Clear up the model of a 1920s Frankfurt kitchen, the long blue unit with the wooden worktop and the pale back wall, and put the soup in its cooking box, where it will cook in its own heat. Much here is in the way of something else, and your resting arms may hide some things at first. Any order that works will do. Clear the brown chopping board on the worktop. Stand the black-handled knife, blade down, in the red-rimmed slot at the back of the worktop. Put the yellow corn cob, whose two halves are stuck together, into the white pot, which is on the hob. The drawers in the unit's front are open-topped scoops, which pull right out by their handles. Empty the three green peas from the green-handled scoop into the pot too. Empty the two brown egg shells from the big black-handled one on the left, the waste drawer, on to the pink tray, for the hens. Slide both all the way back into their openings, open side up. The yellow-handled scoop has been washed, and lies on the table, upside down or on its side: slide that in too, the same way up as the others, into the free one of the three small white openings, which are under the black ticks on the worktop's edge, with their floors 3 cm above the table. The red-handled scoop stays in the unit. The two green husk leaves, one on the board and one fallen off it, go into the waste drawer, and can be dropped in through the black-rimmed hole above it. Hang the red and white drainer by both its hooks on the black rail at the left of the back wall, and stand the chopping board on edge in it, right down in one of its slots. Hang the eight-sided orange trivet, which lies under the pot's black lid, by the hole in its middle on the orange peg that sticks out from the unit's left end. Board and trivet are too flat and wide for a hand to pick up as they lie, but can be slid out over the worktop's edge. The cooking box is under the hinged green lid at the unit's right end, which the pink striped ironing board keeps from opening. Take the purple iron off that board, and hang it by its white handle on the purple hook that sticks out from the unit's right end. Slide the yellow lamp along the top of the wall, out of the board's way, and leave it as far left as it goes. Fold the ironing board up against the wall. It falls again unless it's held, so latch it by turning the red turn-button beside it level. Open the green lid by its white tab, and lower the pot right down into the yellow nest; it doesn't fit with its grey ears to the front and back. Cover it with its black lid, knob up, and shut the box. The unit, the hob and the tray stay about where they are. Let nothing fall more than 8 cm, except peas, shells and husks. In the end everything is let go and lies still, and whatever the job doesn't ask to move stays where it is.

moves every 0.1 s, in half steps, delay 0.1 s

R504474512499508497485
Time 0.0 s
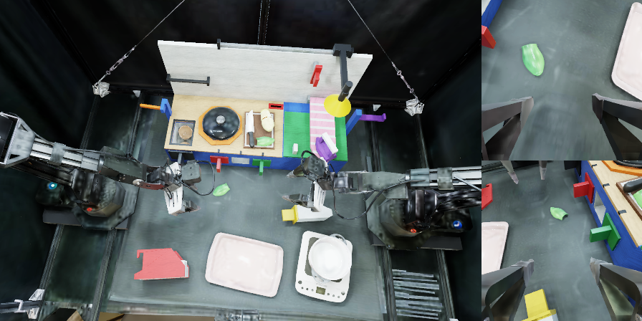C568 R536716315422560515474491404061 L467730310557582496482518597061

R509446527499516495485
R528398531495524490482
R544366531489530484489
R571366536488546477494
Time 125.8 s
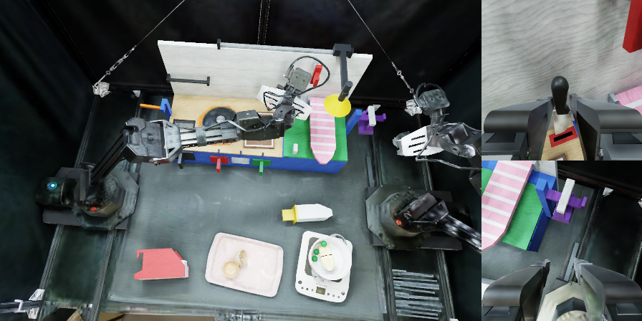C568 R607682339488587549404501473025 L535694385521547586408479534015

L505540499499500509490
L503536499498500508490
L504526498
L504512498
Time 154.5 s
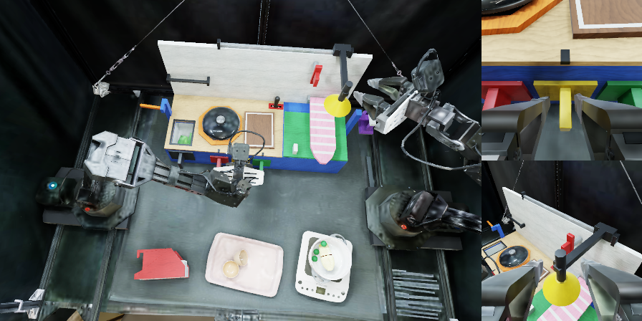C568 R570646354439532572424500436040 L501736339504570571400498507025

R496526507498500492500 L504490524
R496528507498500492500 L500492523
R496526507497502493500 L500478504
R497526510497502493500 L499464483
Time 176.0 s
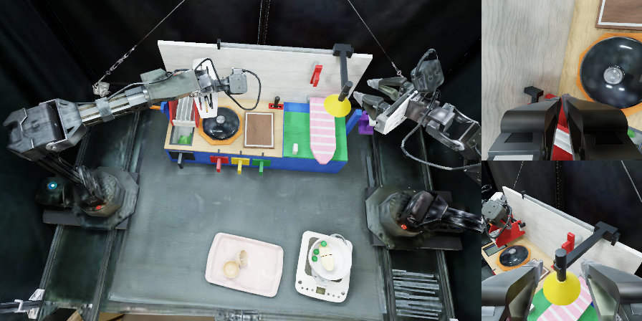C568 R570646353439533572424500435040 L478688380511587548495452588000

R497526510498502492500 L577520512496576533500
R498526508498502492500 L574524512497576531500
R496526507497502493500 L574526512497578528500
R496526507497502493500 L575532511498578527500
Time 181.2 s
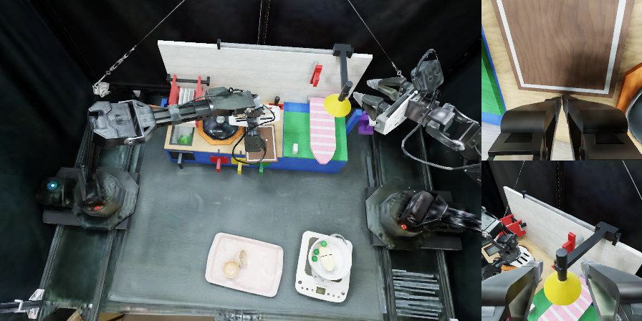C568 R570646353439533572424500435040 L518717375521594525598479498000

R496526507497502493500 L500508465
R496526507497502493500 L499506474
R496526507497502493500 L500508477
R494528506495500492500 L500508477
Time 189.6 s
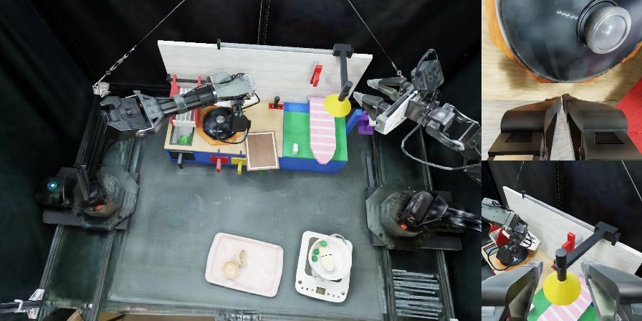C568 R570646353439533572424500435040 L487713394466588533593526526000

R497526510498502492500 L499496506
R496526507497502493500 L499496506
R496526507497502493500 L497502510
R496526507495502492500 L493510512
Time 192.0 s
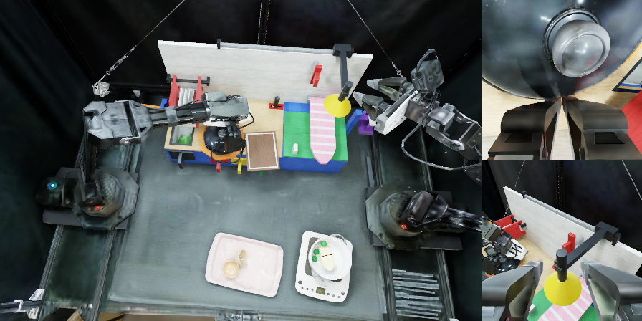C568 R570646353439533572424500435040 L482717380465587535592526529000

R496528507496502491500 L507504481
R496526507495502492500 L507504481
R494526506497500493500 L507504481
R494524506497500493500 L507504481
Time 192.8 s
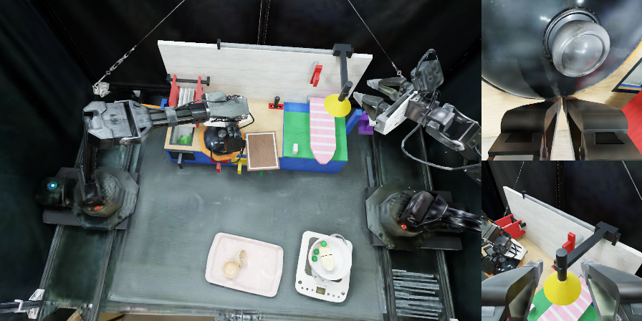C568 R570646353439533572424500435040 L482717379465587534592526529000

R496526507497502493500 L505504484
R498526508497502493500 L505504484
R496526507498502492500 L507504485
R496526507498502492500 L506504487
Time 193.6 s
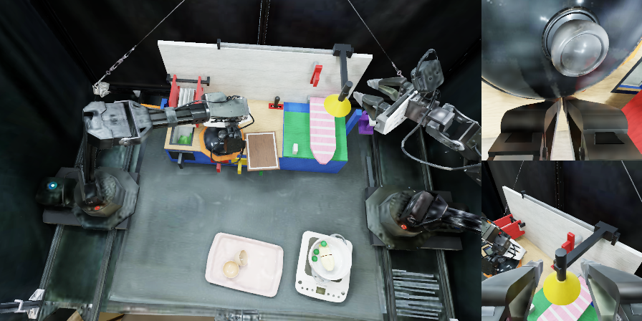C568 R570646353439533572424500435040 L482717379465587534592526529000

R497522510497502493500 L506504487
R498524511498504492500 L506504487
R497524510498502492500 L506504487
R495526509498502492500 L506504487
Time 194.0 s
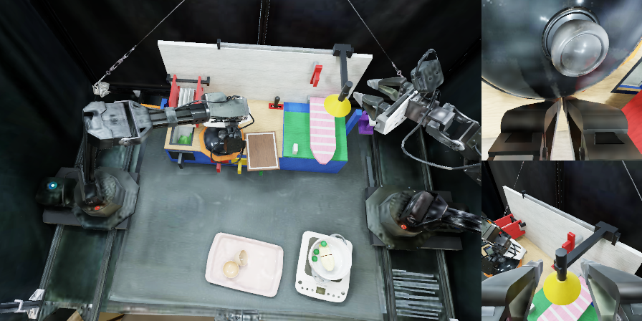C568 R570646353439533572424500435040 L482717379465587534592526529000

R495524509497502493500 L506504487
R496524507497502493500 L506504487
R494526506497500493500 L505504489
R494526506497502493500 L506504487
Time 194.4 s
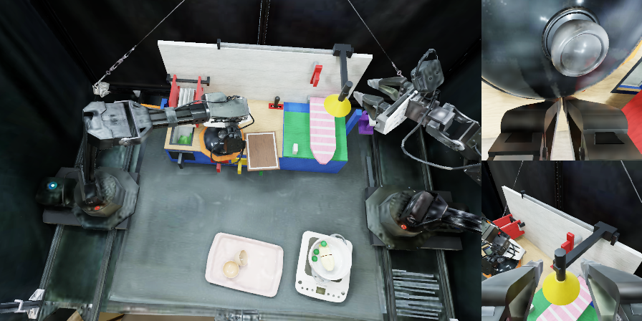C568 R570646354439533572424500436040 L483717379465587534592526529000

R494526506497502493500 L506504487
R494526506498500492500 L505504489
R494526506495500492500 L506504487
R496528507495500492500 L506506487
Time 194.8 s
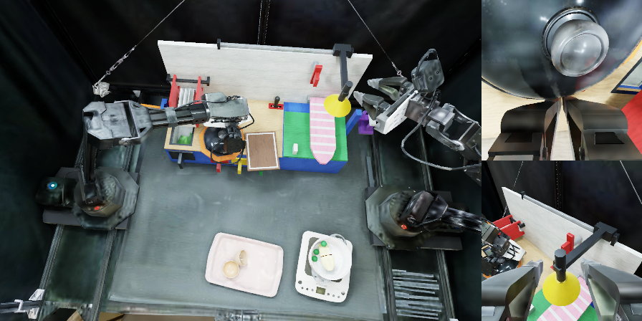C568 R570646354439532572423500436040 L483717379465587534592526529000

R496524507497502493500 L506504487
R498524511498502492500 L505504489
R497524510498502492500 L506504487
R497526510498502492500 L505504489
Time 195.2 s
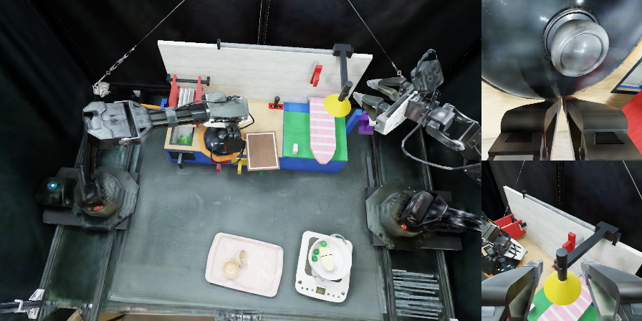C568 R570646353438533572424500435040 L483717379465587534592526529000

R497524510497502493500 L503482502
R497524510497502493500 L501462517
R497526510497504493500 L515412514
R497524510498502492500 L527370514507498497500
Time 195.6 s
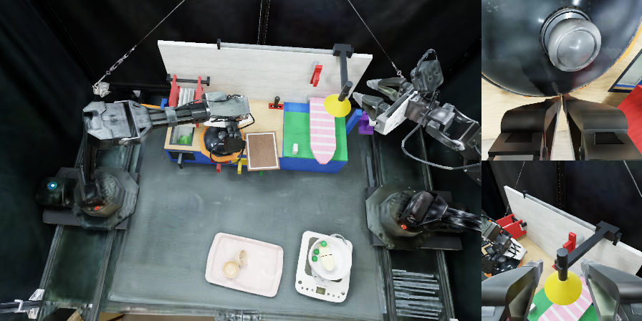C568 R570646353439533572424499435040 L483714378464588532592528527000

R496524507498502492500 L540390461529484499514
R496526507497502493500 L551428409549472500511
R496526507497502493500 L555466363566470496519
R494526506495500492500 L551484351574472489512
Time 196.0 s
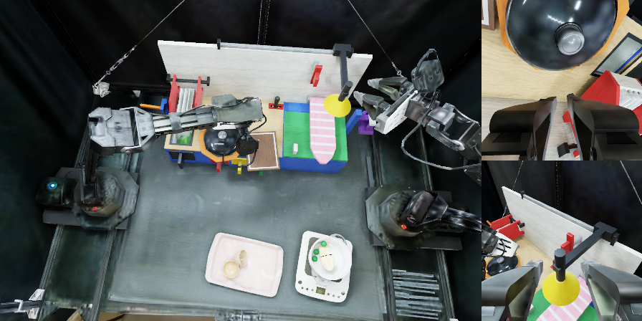C568 R570646354439533572423500436040 L489699367460581543588521543012

R494526506497500493500 L538488364577476474512
R496526507497502493500 L528490381577482465507
R496526507498502492500 L523494404576488455500
R496526507498502492500 L520498421574494451500
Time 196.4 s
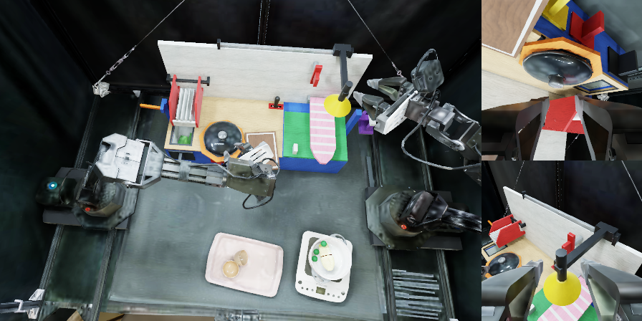C568 R570646354439533572424500435040 L495697339463562570580482558026

R494526506497500493500 L521504443570500447500
R494528506495500492500 L524506456568504443500
R496528507495502492500 L531512477562512437500
R498526508498502492500 L533516492560516436500
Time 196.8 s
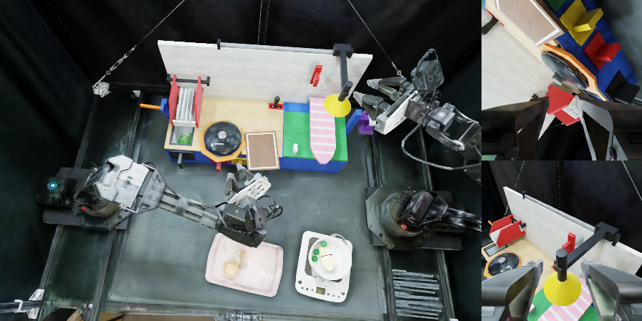C568 R570646353439533572424500435040 L497700325480538590564435542027

R495526509497502493500 L539524505552526433500
R496526507497502493500 L543532510546534432500
R496526507497502493500 L548540506533548434500
R496526507497502493500 L550546498523556435500
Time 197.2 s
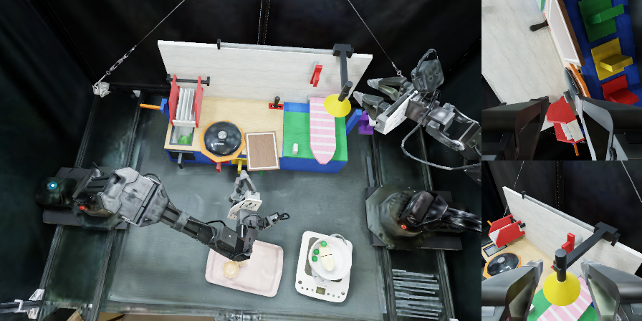C568 R570646354439532572424500435040 L501708324505513599533406511027

R496526507497502493500 L549548500511556448500
R494528506495500492500 L547546507503550460500
R494528506495500492500 L535526524502530478500
R494526506498500492500 L528506536503514490500
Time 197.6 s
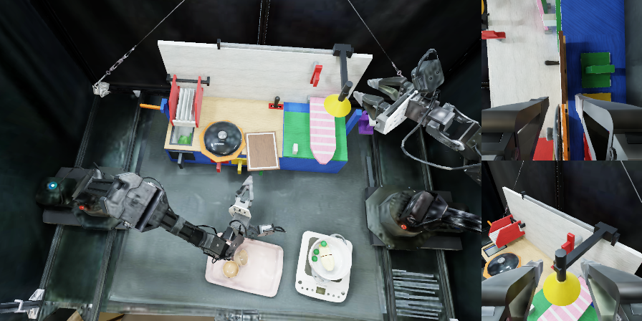C568 R570646353439533572424499435040 L508718324537502593504400501027

R498524508498502492500 L516496535
R497526510498502492500 L508494529
R495526509497502493500 L507496516
R497526510497502493500 L507496511
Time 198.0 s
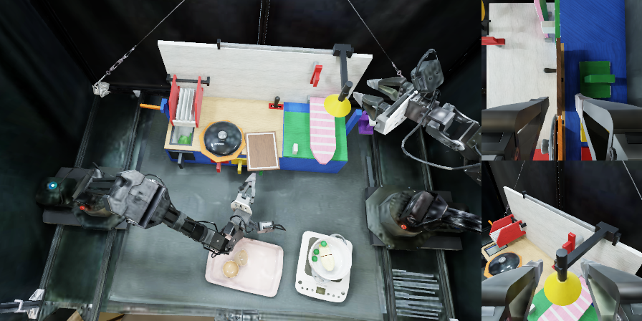C568 R570646353439533572424500435040 L510719327541501591502400500027

R496526507498502492500 L504494512
R498526508498502492500 L503494514
R496528507495502492500 L504494512
R496528507495502492500 L504494512
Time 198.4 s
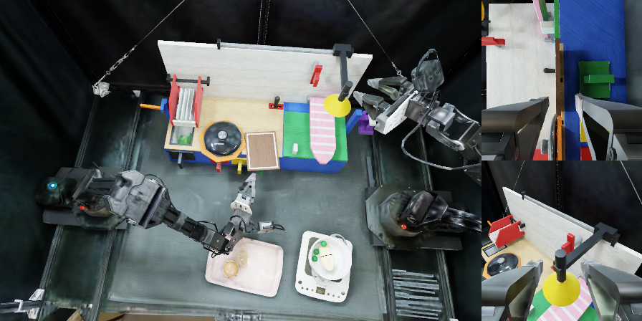C568 R570646354439532572424500435040 L510719327541501591502400500027

R496526507495502492500 L504494512
R496526507497502493500 L503494511
R494526506497502493500 L502496508
R496526507497502493500 L501498505
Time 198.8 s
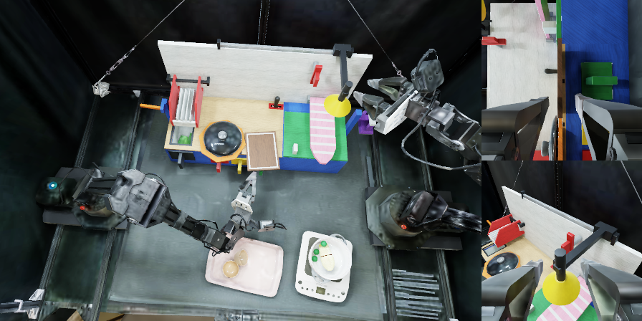C568 R570646354439533572423500436040 L510719328541500591501400499027

R492526505497500493500
R492526505497500493500
R494526506495500492500 L501496503
R494526506498500492500 L501496503
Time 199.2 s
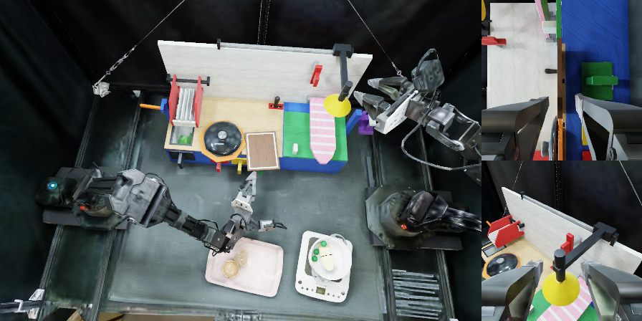C568 R570646354439532572423500436040 L510719328541500591501400499027

R496526507498500492500
R496526507498502492500
R496526507497502493500
R496526507497502493500
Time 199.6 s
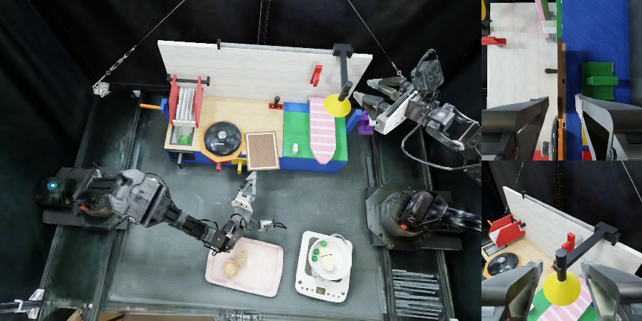C568 R570646354439532572424500435040 L510719328541500591501400499027

R494528506495500492500 L501496503
R496528507495500492500
R496526507497502493500
R497524510498502492500
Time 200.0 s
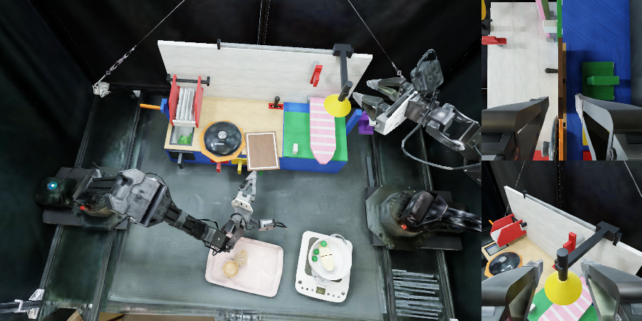C568 R570646353438533572424499435040 L510719329541499591501400499027

R497526510498502492500
R496524507498502492500
R496526507498502492500
R496524507497502493500
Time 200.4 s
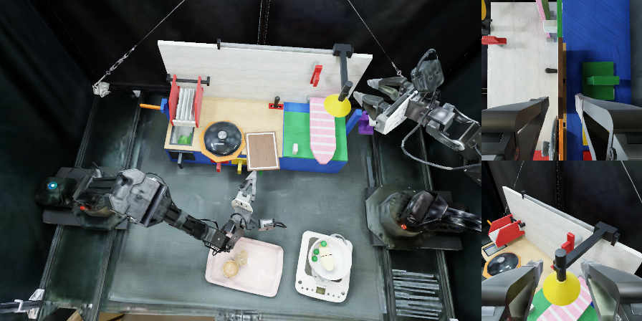C568 R570646354439533572424500436040 L510719329541499591501400499027

R494526506497500493500
R492526505495500492500
R494526506497500493500
R496526507497502493500
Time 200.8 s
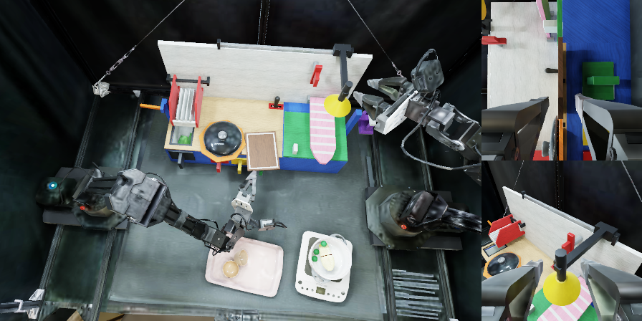C568 R570646353439533572424500435040 L510719329541499591501400499027

R496526507497502493500
R496526507498502492500
R496528507496502491500
R494528506495500492500
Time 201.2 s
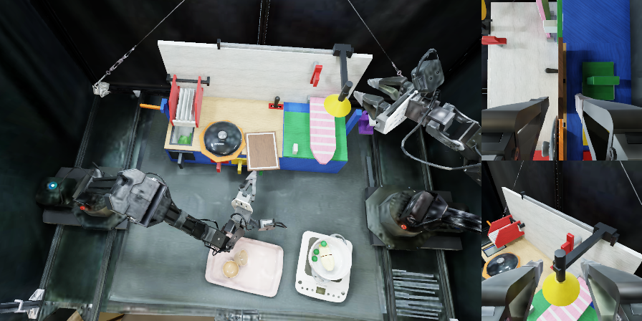C568 R570646354439532573423500436040 L510719329541499591501400499027

R494526506497500493500
R494526506497502493500 L504498505
R496524507498502492500 L510498511
R494526506498500492500 L514498520
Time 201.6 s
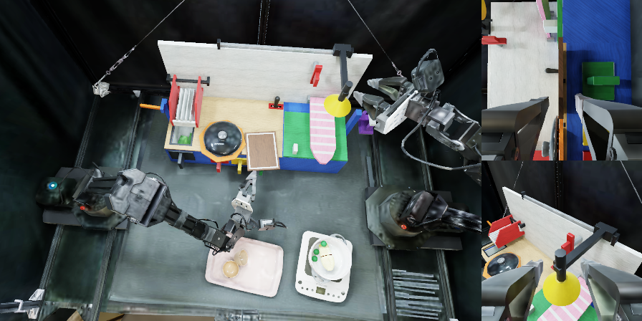C568 R570646354439532572423500436040 L510719329540499591501400499027

R494526506497500493500 L518496525498498499500
R494526506497500493500 L521496527
R496528507498502492500 L520498529
R498528508496502491500 L519500526
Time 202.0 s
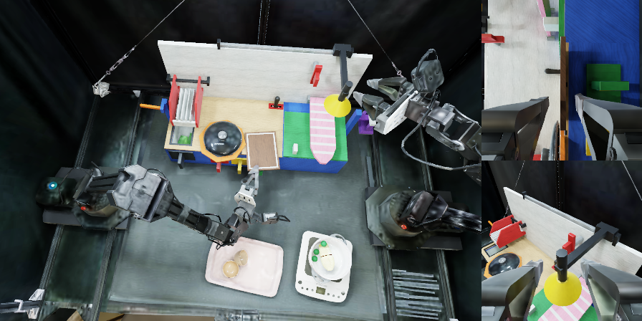C568 R570646353439532572424500435040 L512718334539499592500400499027

R496528507496502491500 L519502523
R496526507497502493500 L513502513499502502472
R496524507497500493500 L510504503499502502472
R494526506497500493500 L508502498500502500486
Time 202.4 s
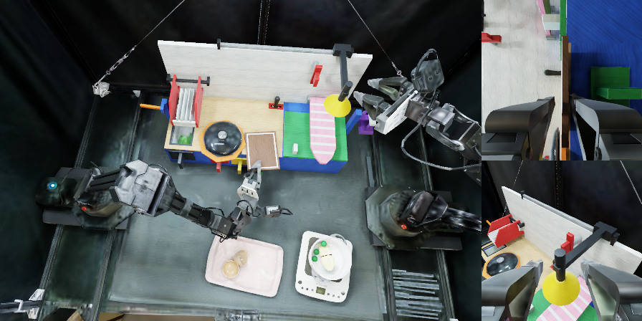C568 R570646354439533572424500436040 L514718338539500592500400500010

R496526507497502493500 L508502495500502500495
R497526510498502492500 L507504497500502500495
R496526507498502492500 L505502496500502500495
R496526507497502493500 L505504496
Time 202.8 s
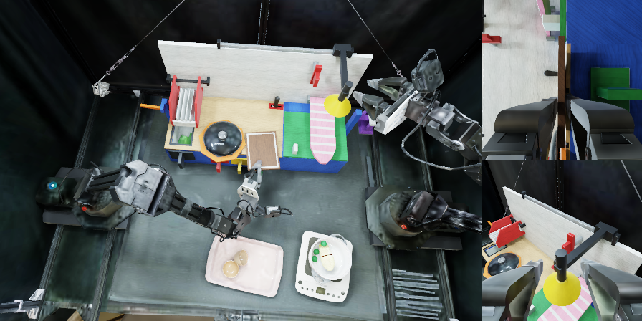C568 R570646354439532572424500435040 L514718338540500592500400500005

R496526507497502493500 L505504496
R494528506495500492500 L505502496
R494528506495500492500 L505502496
R496528507495502492500 L505504496
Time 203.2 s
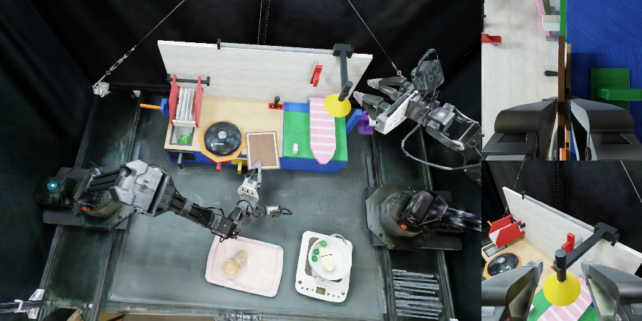C568 R570646353439533572424500435040 L514718338540500592500400500005

R498526508498502492500 L505502496
R498524508498502492500 L504502498
R496526507497502493500 L505502496
R496526507497502493500 L504502498
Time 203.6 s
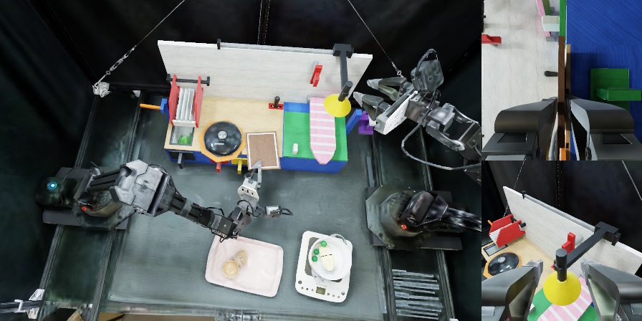C568 R570646353439533572424500435040 L515718338540500592500400500005

R496526507497502493500 L505502496
R496526507497502493500 L504502498
R496526507497500493500 L504502498
R494528506495500492500 L504502498
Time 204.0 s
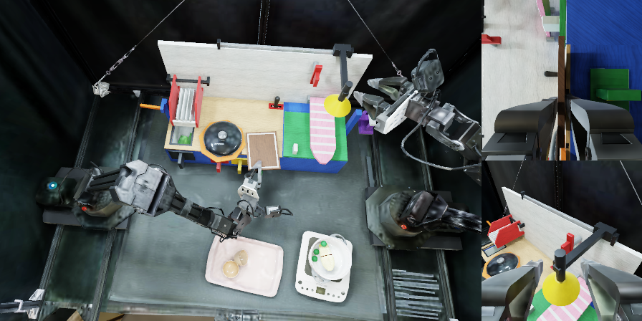C568 R570646354439532572424500436040 L515718338540500592500400500005

R496526507498502492500 L504502498
R498526508498502492500 L504502498
R496526507497502493500
R496528507495502492500
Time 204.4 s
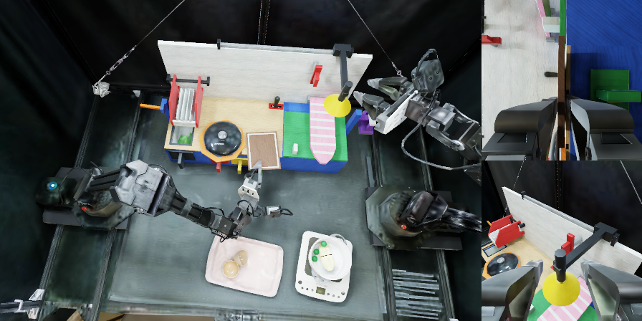C568 R570646354439532572424500436040 L515718338540500592500400500005

R496528507495502492500
R494526506497500493500
R494526506497500493500
R496524507498502492500
